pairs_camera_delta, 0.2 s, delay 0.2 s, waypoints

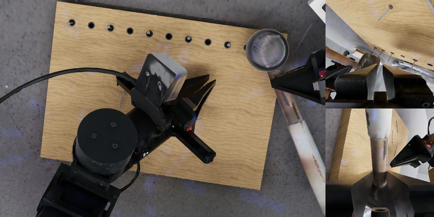R 154 -34 606, -78 13 61, -57 26 -78, 20. L 57 -31 631, 74 -54 41, -67 -61 43, 9. Camera 708, -5 14 -99

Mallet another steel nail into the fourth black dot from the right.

R: position x=-18 y=-6 z=-24 rotation rx=+1.5 ry=-5.7 rz=+1.8 grip=-20 | L: position x=-14 y=+23 z=+6 rotation rx=-40.2 ry=+13.0 rz=-24.9 grip=-1
